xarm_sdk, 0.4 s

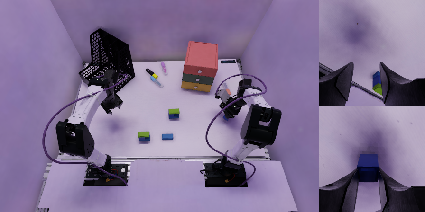R 297 -364 49, 18 28 -94, 78 -63 -3, 31. L 285 268 149, 23 22 -95, 67 -74 -1, 44. Camera -185 8 952, 52 2 -86, 0 -100 -2
right.set_servo_cartesian([297.0, -364.4, 48.9, -177.9, -19.3, 50.5])
right.set_gripper_position(316)
left.set_servo_cartesian([285.1, 268.5, 148.6, -179.3, -18.6, 41.6])
left.set_gripper_position(449)

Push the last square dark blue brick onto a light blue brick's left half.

right.set_servo_cartesian([275.9, -296.6, 70.5, -178.9, -19.6, 40.4])
right.set_gripper_position(172)
left.set_servo_cartesian([285.0, 268.2, 148.6, -179.3, -18.5, 41.6])
